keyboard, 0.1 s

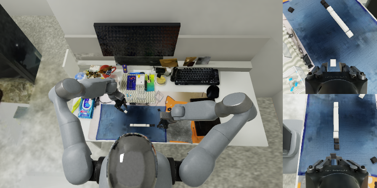R 110 1321 365, -34 94 0, 1 0 100, 14. L -137 1326 488, 27 94 -20, -58 -1 -81, 34. Camera 1357, -1 91 42, 100 1 0

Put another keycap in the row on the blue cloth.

R> a2 f5 w3 x5
